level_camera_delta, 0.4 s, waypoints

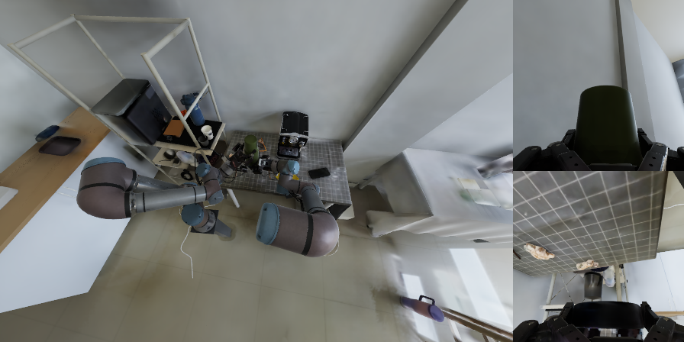R -43 834 530, -76 50 42, -48 0 -88, 84. L -47 655 539, 74 -41 53, 58 0 -81, 78. Camera 1037, -2 87 49, 100 3 0

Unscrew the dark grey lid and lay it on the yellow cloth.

R500500500500512500460 L498490500500487500460
